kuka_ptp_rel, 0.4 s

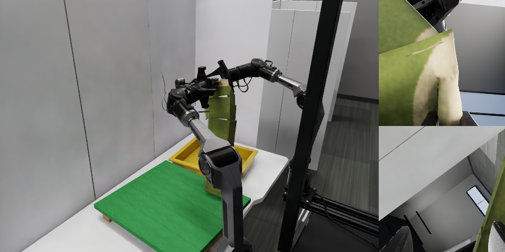R joints -6 85 -94 70 66 53, 371 -169 489, 56 81 -17, -54 20 -82, 45. L joints -27 98 -110 -85 67 -21, 284 -47 535, -4 -100 4, 9 4 100, 11. Camera -238 874 866, 51 -74 -43, -82 -57 0

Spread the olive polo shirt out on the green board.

R: PTP_REL {A1 0.11, A2 0.03, A3 -0.10, A4 0.04, A5 0.00, A6 0.00}
R: GRIP(45.4)
L: PTP_REL {A1 -0.05, A2 -0.02, A3 0.04, A4 0.08, A5 -0.02, A6 0.03}
L: GRIP(0.0)
